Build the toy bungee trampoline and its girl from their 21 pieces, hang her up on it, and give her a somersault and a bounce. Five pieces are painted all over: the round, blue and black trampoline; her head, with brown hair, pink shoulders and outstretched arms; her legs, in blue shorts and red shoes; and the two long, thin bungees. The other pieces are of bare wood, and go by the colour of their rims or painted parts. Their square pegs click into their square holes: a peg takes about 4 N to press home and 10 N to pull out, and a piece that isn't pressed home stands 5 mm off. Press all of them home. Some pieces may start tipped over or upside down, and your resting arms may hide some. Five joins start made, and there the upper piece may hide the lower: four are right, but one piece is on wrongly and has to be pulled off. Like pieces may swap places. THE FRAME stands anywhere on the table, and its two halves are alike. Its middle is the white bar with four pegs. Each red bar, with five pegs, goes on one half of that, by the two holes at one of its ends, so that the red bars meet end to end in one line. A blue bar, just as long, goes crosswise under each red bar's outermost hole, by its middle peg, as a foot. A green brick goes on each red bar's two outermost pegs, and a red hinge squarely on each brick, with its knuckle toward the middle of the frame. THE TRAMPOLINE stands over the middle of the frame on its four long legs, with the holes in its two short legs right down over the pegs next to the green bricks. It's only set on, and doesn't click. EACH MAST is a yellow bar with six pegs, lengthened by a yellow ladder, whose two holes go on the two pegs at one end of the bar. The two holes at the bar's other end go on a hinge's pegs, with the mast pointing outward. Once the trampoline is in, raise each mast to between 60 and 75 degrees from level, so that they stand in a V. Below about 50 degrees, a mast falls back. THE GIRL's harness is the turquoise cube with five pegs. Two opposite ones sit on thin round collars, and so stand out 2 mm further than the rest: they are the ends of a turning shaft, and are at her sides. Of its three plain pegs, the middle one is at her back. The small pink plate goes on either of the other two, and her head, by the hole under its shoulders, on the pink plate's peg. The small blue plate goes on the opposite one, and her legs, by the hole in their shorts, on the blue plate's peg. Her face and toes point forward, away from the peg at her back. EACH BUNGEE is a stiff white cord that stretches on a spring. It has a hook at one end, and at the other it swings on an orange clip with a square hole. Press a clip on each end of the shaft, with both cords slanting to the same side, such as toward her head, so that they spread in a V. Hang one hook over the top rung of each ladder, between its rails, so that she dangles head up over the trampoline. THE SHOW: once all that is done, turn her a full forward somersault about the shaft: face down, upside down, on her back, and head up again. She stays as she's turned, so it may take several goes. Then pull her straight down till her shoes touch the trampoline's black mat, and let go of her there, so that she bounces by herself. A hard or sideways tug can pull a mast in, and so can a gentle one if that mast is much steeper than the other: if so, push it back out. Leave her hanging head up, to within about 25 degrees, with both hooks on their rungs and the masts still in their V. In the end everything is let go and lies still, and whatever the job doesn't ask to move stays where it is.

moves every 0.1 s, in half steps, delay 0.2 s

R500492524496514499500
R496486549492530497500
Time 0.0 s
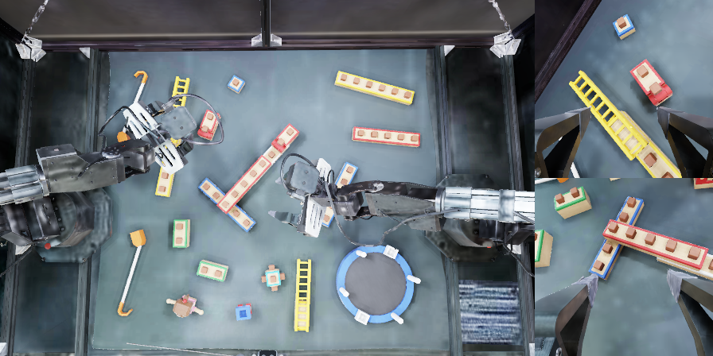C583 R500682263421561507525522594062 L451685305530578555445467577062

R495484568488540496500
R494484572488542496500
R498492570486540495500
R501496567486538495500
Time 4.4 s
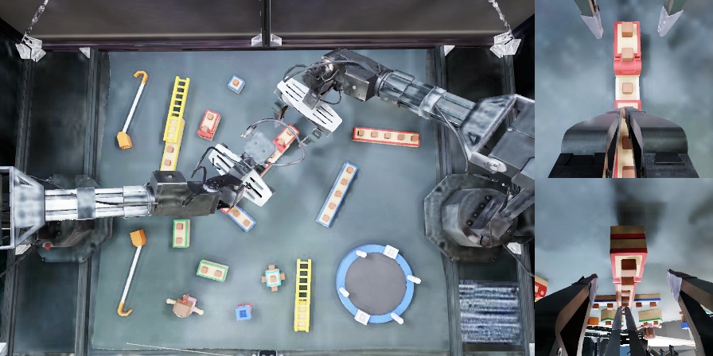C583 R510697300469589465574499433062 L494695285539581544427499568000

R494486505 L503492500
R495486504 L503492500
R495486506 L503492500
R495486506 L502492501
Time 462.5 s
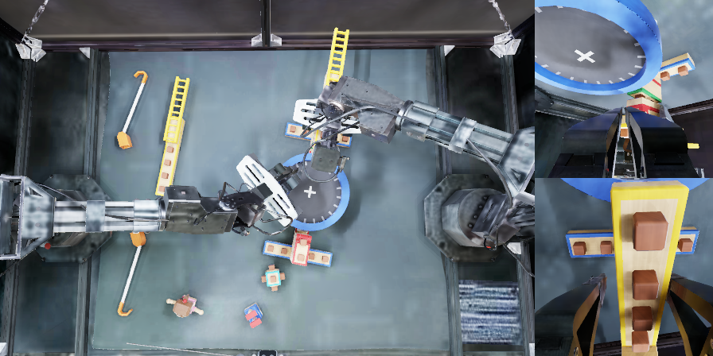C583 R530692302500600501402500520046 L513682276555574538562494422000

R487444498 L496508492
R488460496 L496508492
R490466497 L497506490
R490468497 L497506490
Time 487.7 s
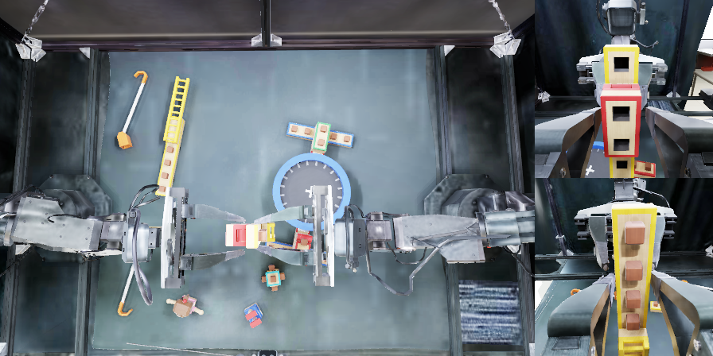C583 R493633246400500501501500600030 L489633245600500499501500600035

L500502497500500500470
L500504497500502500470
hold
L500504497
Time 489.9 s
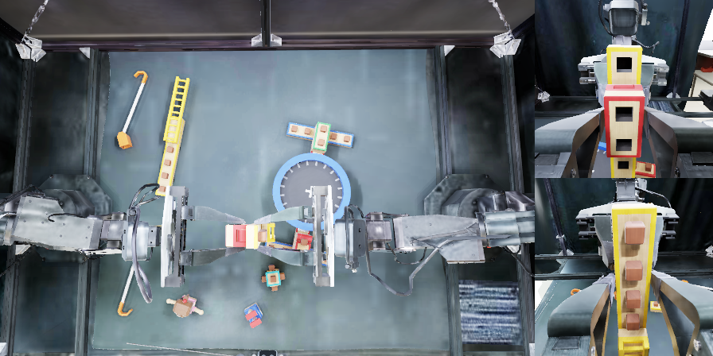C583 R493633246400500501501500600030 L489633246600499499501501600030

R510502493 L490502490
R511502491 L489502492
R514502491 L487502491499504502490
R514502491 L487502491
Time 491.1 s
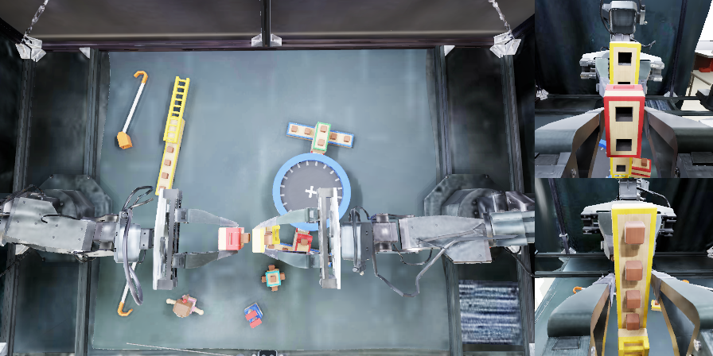C583 R495633245400500500500498600030 L486634245600500498502502600030

R505504496 L497502498
R505504496 L500504497
R505504496
R505502496
R505502496
R505502496
R504504495
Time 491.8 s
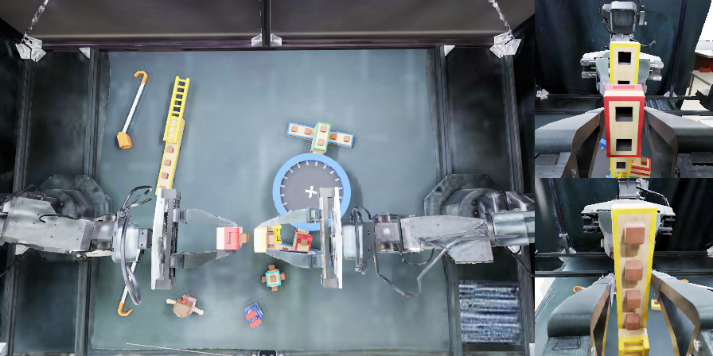C583 R495633245400500500500499600030 L485634245600500498502502600030

R504504495
R504504495
R504504495
R504504495
R504502498
hold
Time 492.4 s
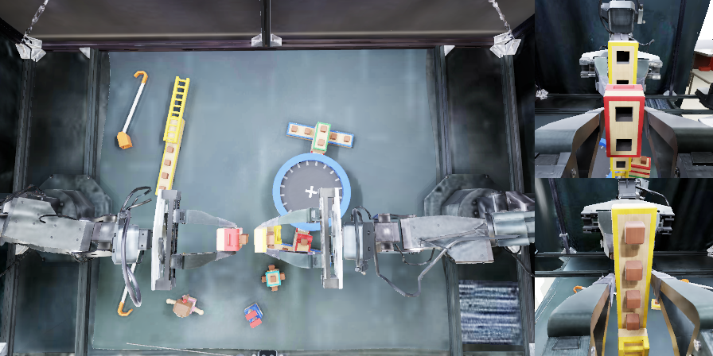C583 R495633245400500500500499600030 L485634244600500498502501600030

hold
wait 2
R498498503 L501484506
R496498509499502502490 L501476508
R495496514 L502464511500498497490
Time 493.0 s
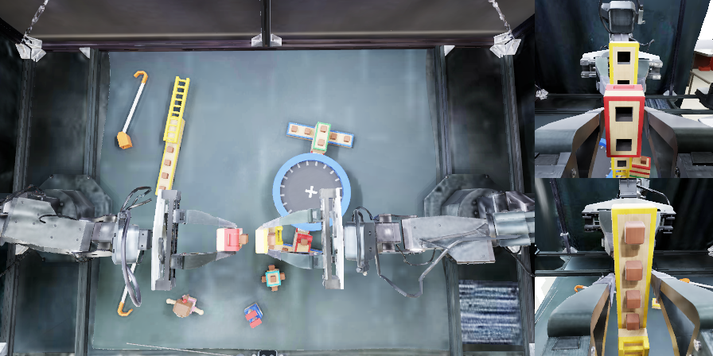C583 R496633244400501499499499600030 L485634244600501498502501600030

R495496511 L503470512
R495498511 L503472510
R494500508 L504472508
R493500510 L504470508
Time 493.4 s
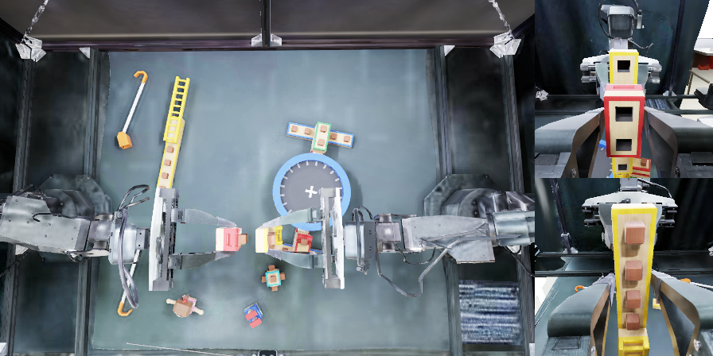C583 R496633245400500499499499600030 L485631244600501497503501600030

R493500510 L504470508
R491500509 L505470506
R491500509 L505476506
R490498507 L507480507
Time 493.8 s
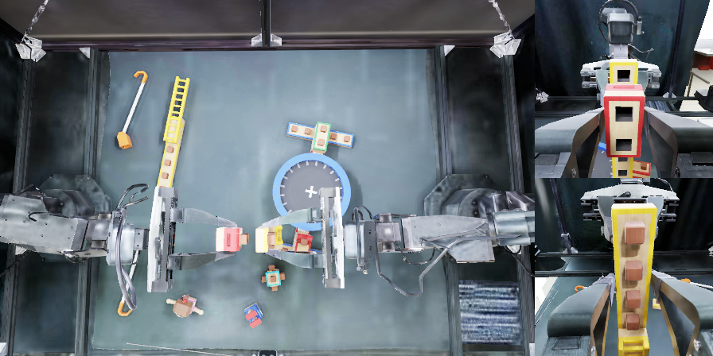C583 R496633245400500499499499600030 L486629245600501498502501600030

R490496507 L507486507
R490496507 L505488506
R491496509 L505490506
R491496509 L504490505
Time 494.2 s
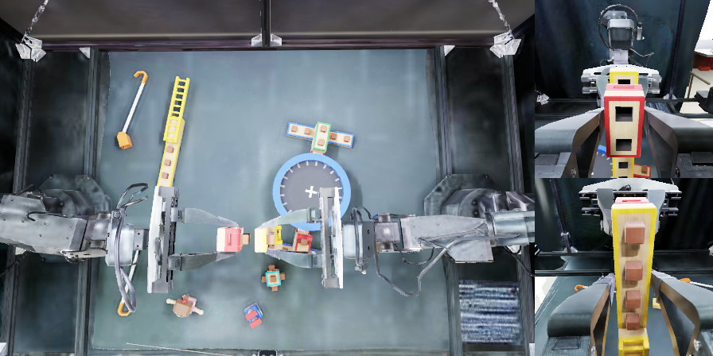C583 R495634245400501499499499600030 L486627245600501498502501600030

R491496509 L504492505
R491494509 L503490507
R491494509 L503490507
R491494509 L503490507
R494496508 L503490507
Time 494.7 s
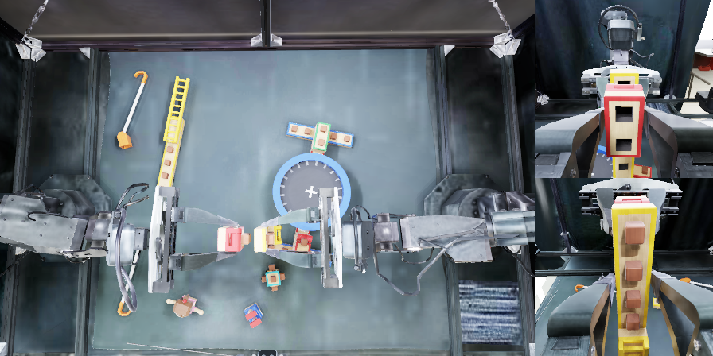C583 R495634245400501499499499600030 L487627245600501498502500600030

R494496508 L503490507
R493496507 L503490507
R493496507 L503490507
R493496507 L503490507
R493496507 L502492504
R493496507 L502494504
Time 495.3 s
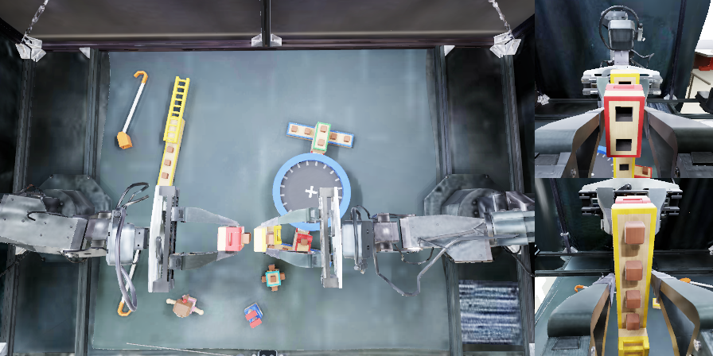C583 R495634245400501499499500600030 L487627245600501498502500600030

R494494508 L500494503
R495496506 L500492503
R495496506 L500492503
R495496506 L500492503
R495496506 L500492503
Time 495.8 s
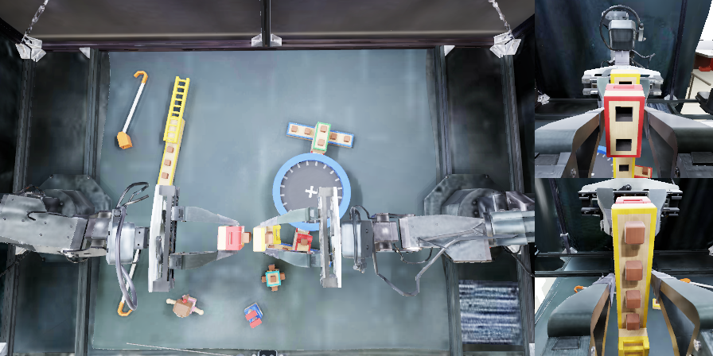C583 R495634245400501499499500600030 L487627245600501498502501600030

R495496506 L500492503
R496496505 L500492503
R496496505 L500492503
R496496505 L500492503
R496496505 L500494503
R496496505
R496496505
R496496505
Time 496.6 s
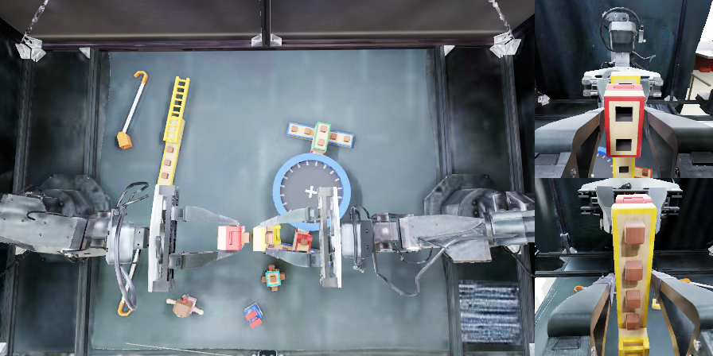C583 R495634245400501499499500600030 L487626245600500498502501600030

R496500502
R497500500
hold
hold
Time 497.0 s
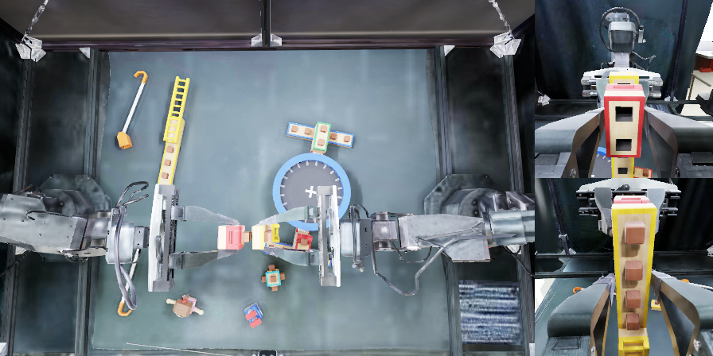C583 R495633246400500500500500600030 L487626245600500498502501600030

hold
L503498500
L502496497
L506496499
L506502499
L507504497
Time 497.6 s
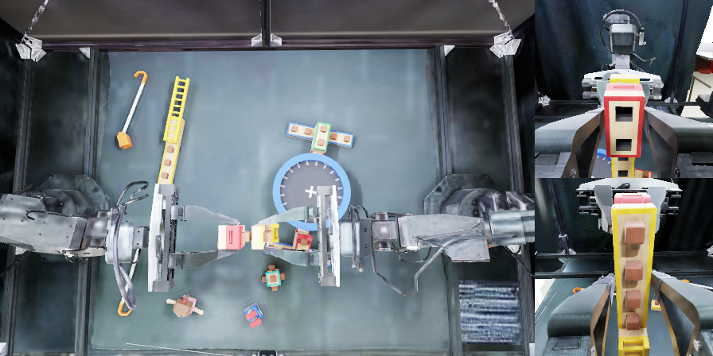C583 R494633246400500500500500600030 L487625246600500499501502600030

L507504497
L507502500
L500500500
L500500500
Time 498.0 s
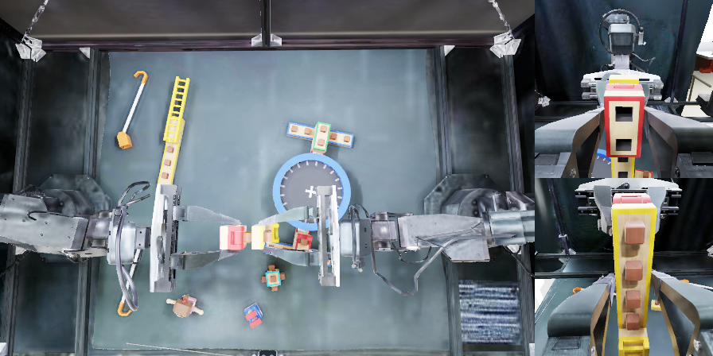C583 R494633246400500500500500600030 L488625245600500498502501600030

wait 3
L502504501
L502504501
L501502498
L500500500
hold
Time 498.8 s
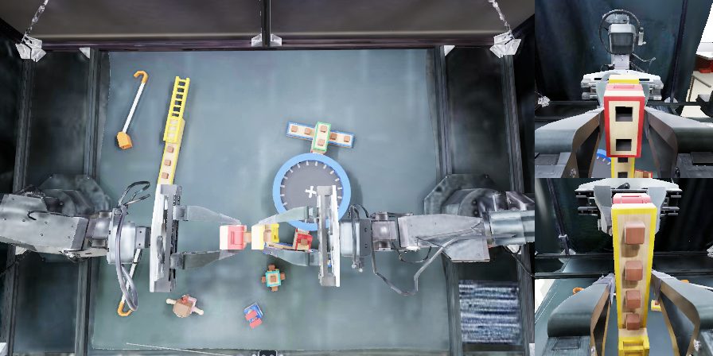C583 R494633246400500500500500600030 L488625245600500498502501600030

hold
hold
L500502500
L497502500
L497504500
L497506500
L497506500
L500506500
L500506500
L502506501
L503504500
L500500500
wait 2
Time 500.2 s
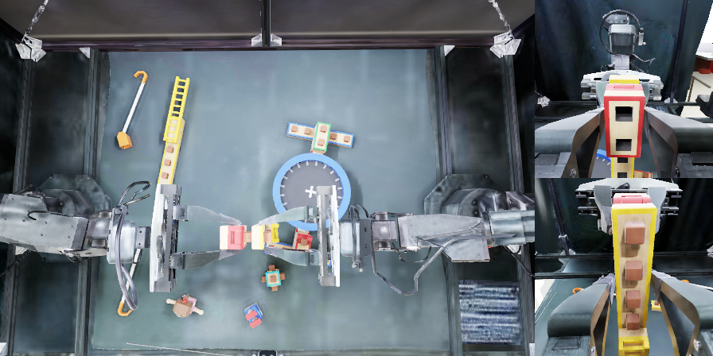C583 R494633246400500500500500600030 L488625245600499498502502600030

hold
hold
L498502499
L496502499
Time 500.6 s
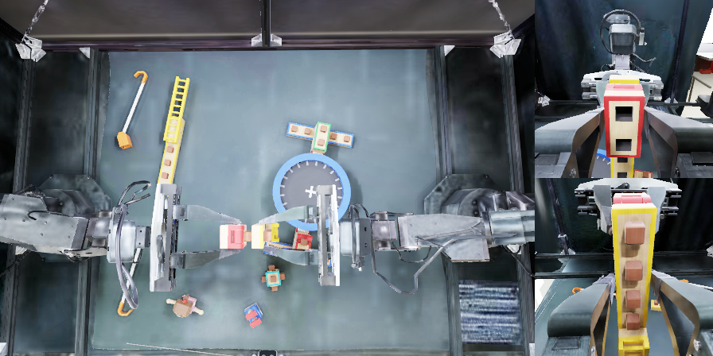C583 R494633246400500500500500600030 L488625246600500499501502600030

L496504499
L496508499
L496508499
L498508499
L500508500
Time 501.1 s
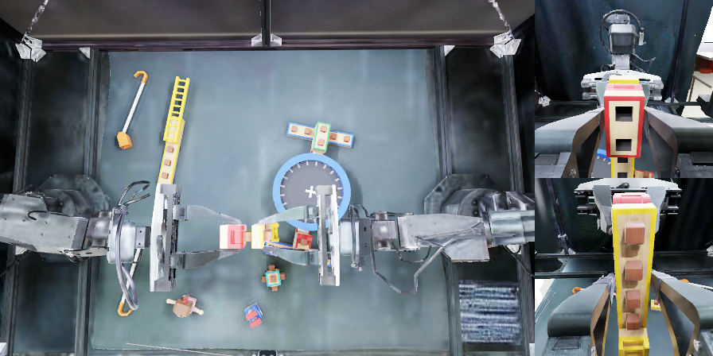C583 R494633246400500500500500600030 L488625246600499499501501600030

L500508500
L501506498
L503506500
L503506500
